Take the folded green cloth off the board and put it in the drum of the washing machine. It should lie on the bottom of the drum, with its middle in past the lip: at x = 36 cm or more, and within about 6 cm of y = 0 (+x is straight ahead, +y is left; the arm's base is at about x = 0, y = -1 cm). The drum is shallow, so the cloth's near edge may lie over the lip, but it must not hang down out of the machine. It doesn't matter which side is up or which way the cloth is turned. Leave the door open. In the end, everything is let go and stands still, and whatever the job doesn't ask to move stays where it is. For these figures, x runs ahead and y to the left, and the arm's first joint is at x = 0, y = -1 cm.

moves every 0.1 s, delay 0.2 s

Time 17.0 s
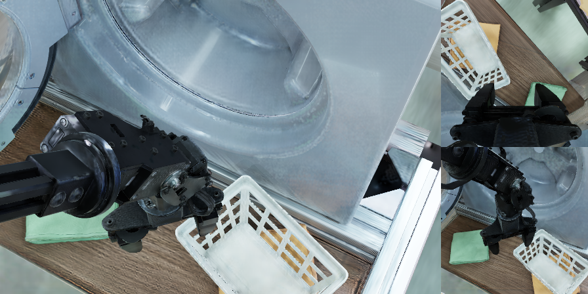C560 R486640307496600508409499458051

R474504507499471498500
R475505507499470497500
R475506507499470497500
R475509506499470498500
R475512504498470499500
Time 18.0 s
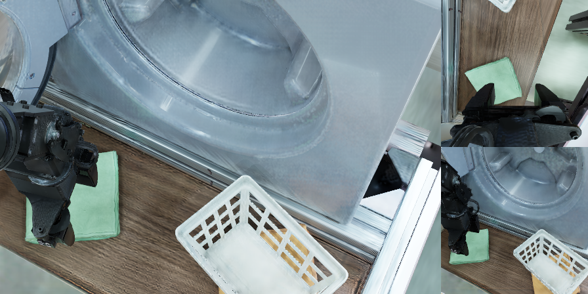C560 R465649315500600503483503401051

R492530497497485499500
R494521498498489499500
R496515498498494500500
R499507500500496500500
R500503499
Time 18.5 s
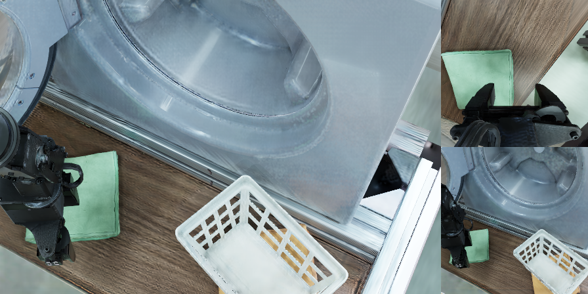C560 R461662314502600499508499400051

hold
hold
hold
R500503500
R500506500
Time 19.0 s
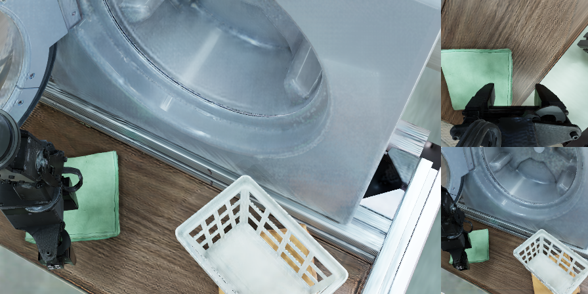C560 R461662315502600500509499400051

R500507500
R500507499
R500507500
R500506500
R500507500
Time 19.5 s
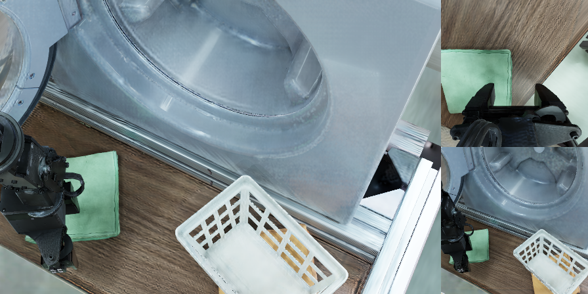C560 R461666314502600499510499400051

R500507501
R500507501
R500507501
R500508501
R500500500
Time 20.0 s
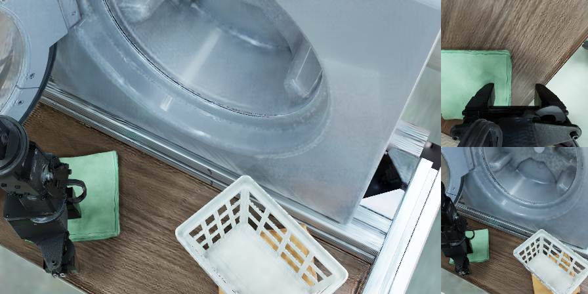C560 R461668314502600499510499400051

R500500500
R500501499
R500500499
R500499498
R500498498
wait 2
R500500500500500500460
R500500499500500500460
R500500499500500500464
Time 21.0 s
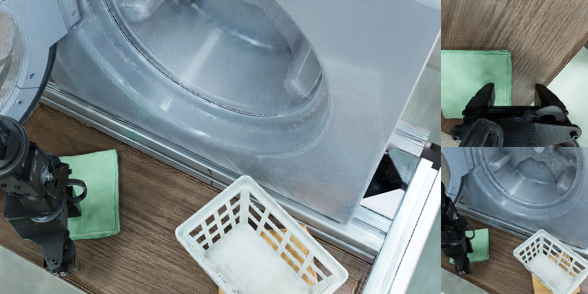C560 R461667315502600501510501401027

R500500499499500500483
R500500499499500500492
R500500500500500500492
R500500499500500500492
hold
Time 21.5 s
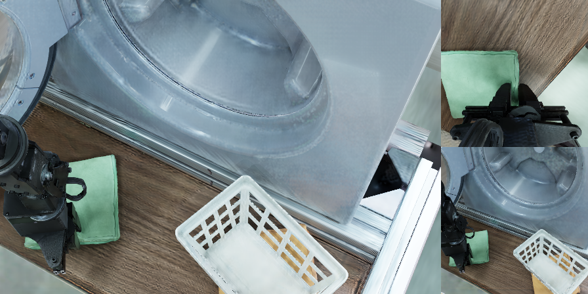C560 R461667315502600501509501400009

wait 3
R502490501502503500492
R504481503504505500492
R507467504506509500492
R510458505508512500492
R514451508513514500492
R517448510517516499492
R519452512521516498492
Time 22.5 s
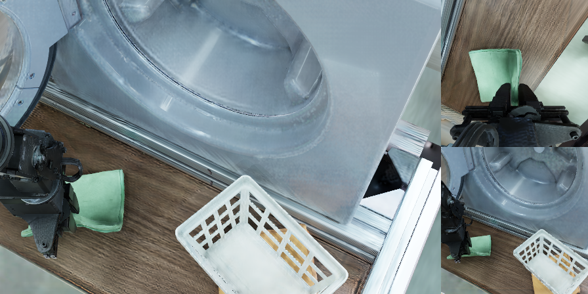C560 R464651317502599512495512401009

R520456514525514497492
R521462513526512496492
R522466514527511495492
R522470514527510495492
R521472512526509494492
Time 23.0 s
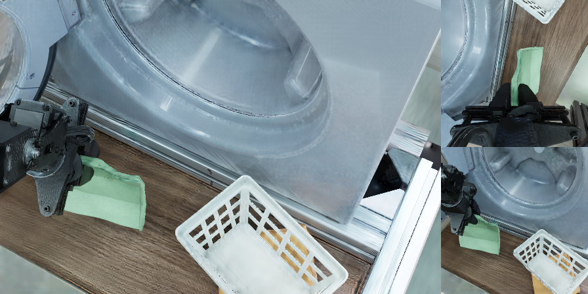C560 R473631323513587548475550417009

R521473511526509493492
R521472512526508493492
R518476510523507494492
R517479508520506494492
R514484506516505495492
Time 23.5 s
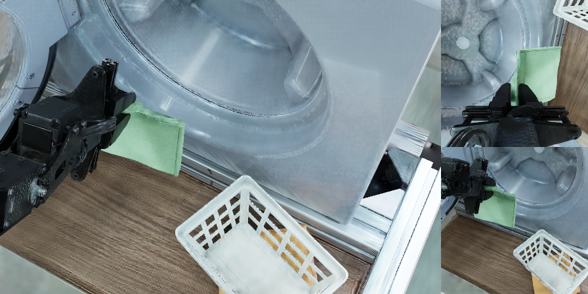C560 R482617330530555578474583451009

R511487505513504496492
R508493503508503497492
R506495502506502498492
R504498500503501499492
R503499499
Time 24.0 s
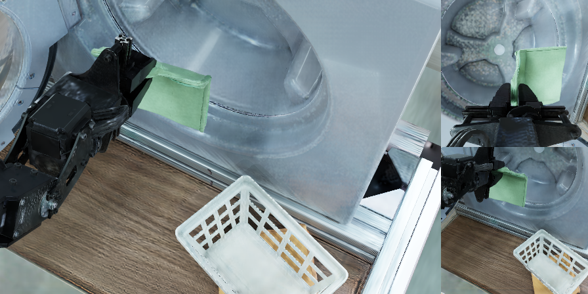C560 R486611333537535586479593471009

R503499499
R502500499
hold
hold
hold
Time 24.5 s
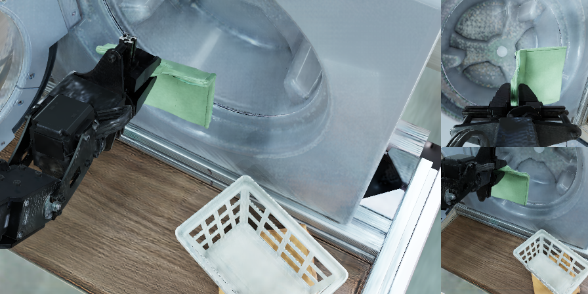C560 R487611333538534586479594472009

hold
R504501504500501500492
R507503509
R512505515500502500492
R517505520500503500492
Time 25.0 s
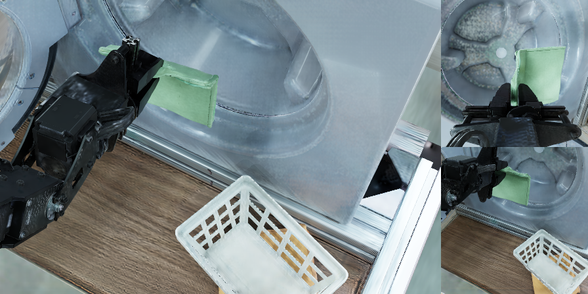C560 R489612334538535585478593471009

R519509523500503501492
R519511524500503500492
R517515524
R514519523499501500492
R512523521
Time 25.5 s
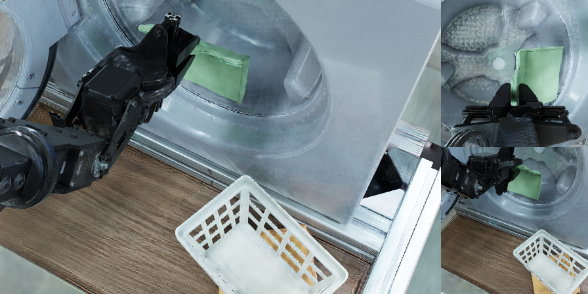C560 R496617344541535584477593473009

R511523521498501501492
R510522518
R510518517
R509514513
R507511511499501501492
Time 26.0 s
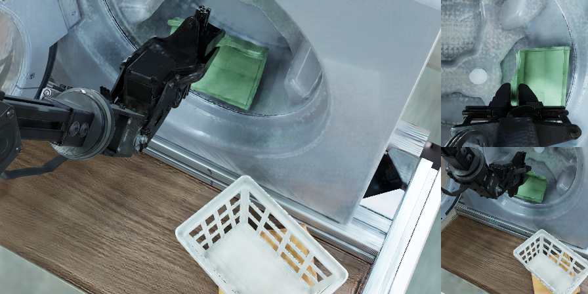C560 R501628354541538583476592470009

R505507508
R504504506
R502503503
R501500502
R501499501
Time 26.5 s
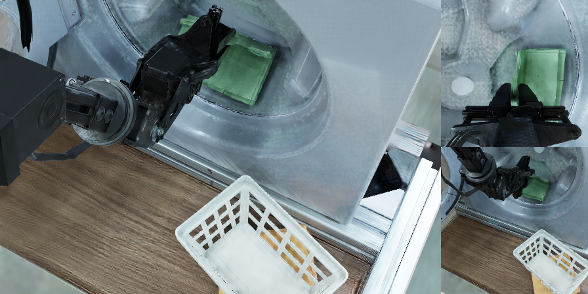C560 R503631356541538583475592470009

hold
R501499501
hold
R501499501
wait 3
R500500500500500500518
R500499500500500500518
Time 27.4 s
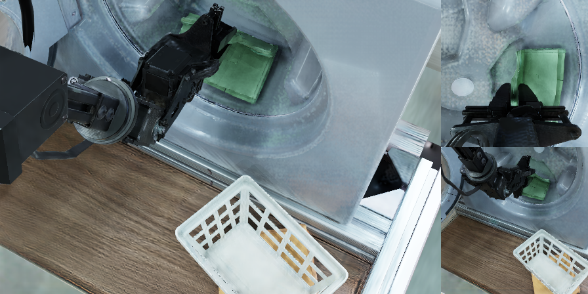C560 R503631357541538583475592470009

R500500500500500500514
hold
hold
hold
hold
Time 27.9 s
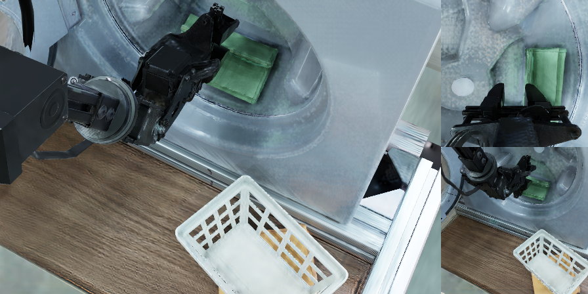C560 R503631357541538583475592470026

R499493498
R498486497
R496477494501500499500
R496468492503500499500
R490470483
R487473476501499499500
R483485469
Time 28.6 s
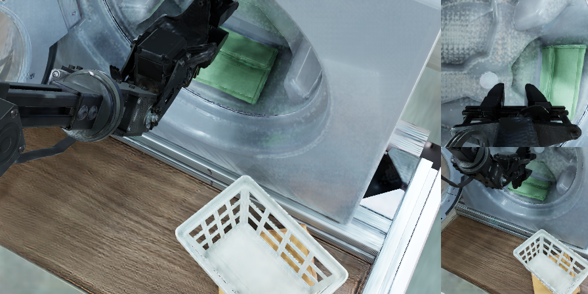C560 R502619354543534584476594474026

R481491466
R481496467
R483497471
R487497477
R490498481
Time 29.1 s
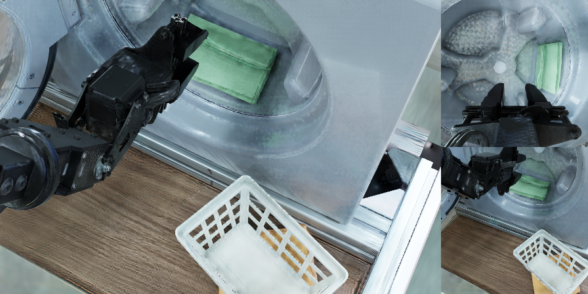C560 R494615337543534583476593474026

R492499487
R493500491
R495500496
R497501498
R497502499
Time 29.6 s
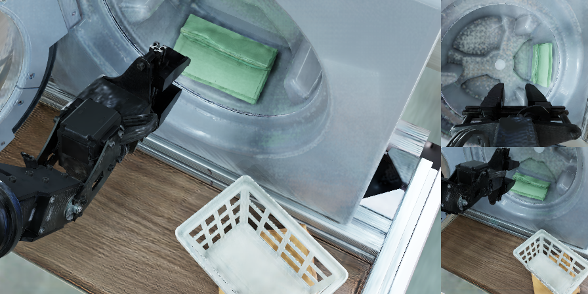C560 R492613333544533583476594475026

R497502499
R497502499
R497502499
R498502499
hold
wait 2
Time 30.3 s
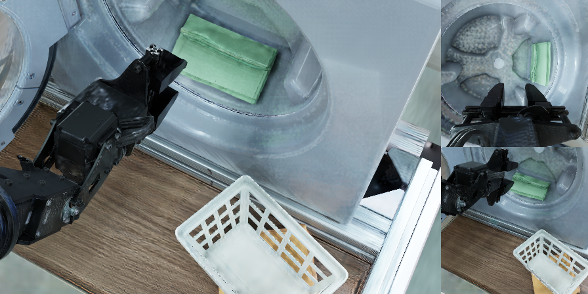C560 R492614332543534583476594474026

hold
hold
hold
hold
hold
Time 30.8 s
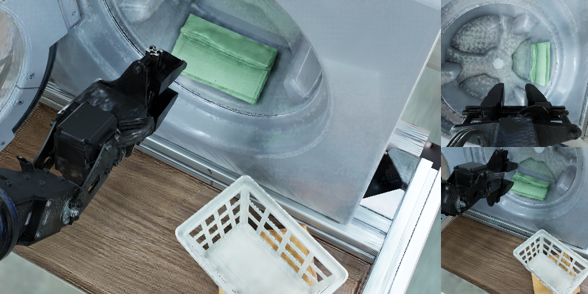C560 R492614332543534583476594474026

hold
hold
hold
hold
hold
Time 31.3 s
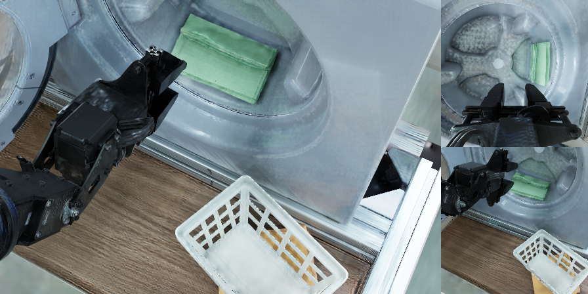C560 R492614332543534583476594474026

hold
hold
hold
hold
hold
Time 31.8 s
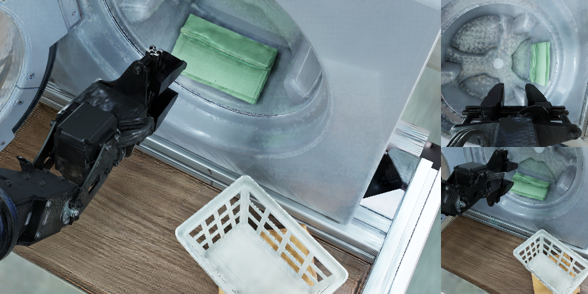C560 R492614332543534583476594474026

done
